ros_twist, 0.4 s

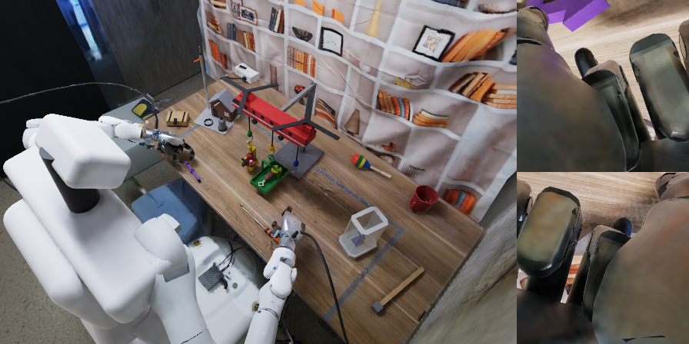R 423 -181 81, 20 49 -85, -98 5 -20, 31, tips -43 -141 242, -42 -183 243, -18 -139 143, 9 -133 147, 29 -139 138. L 351 330 45, -9 -63 -77, 99 -13 -1, 32, tips -13 154 232, -15 195 232, 1 151 133, 23 148 131, 42 154 122. Camera -56 -562 1185, 42 43 -80, 72 -70 0

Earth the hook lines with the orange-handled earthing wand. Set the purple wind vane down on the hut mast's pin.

right_twist: {linear: {x: -0.041, y: 0.005, z: -0.037}, angular: {x: -0.32, y: 0.17, z: 0.00}}
right_gripper: {position: 0.032}
right_thumb: {thumb_x: 0.000, thumb_y: 0.000, thumb_z: 0.000}
right_index: {index_x: 0.000, index_y: 0.000, index_z: 0.000}
right_middle: {middle_x: 0.000, middle_y: 0.000, middle_z: 0.000}
right_ring: {ring_x: 0.000, ring_y: 0.000, ring_z: 0.000}
right_little: {little_x: 0.000, little_y: 0.000, little_z: 0.000}
left_twist: {linear: {x: 0.000, y: 0.000, z: 0.001}, angular: {x: -0.01, y: 0.01, z: 0.00}}
left_gripper: {position: 0.032}
left_thumb: {thumb_x: 0.000, thumb_y: 0.000, thumb_z: 0.000}
left_index: {index_x: 0.000, index_y: 0.000, index_z: 0.000}
left_middle: {middle_x: 0.000, middle_y: 0.000, middle_z: 0.000}
left_ring: {ring_x: 0.000, ring_y: 0.000, ring_z: 0.000}
left_little: {little_x: 0.000, little_y: 0.000, little_z: 0.000}
